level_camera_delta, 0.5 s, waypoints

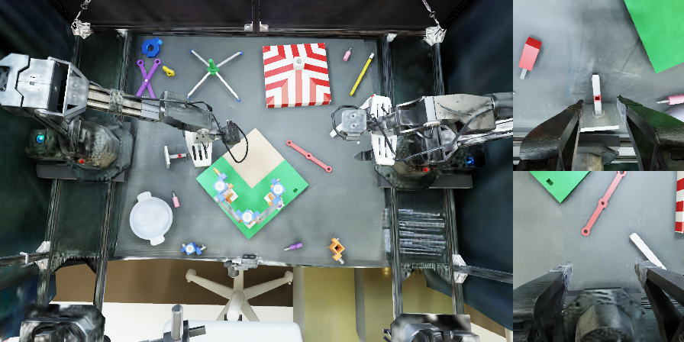R 244 728 204, -32 95 1, 2 0 100, 61. L -197 868 221, -30 95 -7, 19 -1 -98, 34. Camera 935, 0 98 18, 100 0 0

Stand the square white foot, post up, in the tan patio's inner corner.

R500500500 L479553498500497500499
